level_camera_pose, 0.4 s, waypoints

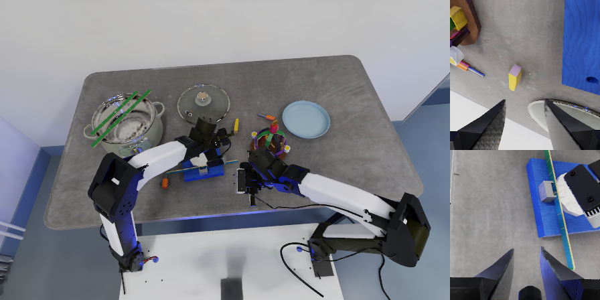R 22 772 334, -58 76 28, 0 -35 94, 22. L -33 800 519, 38 71 60, -89 46 1, 36. Camera 891, -2 87 50, 100 2 0
R505693333442576528500465594022 L492700380538571560411546501036

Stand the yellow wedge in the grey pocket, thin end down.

R505692334441575529501465594022 L505709395516584552401511511036
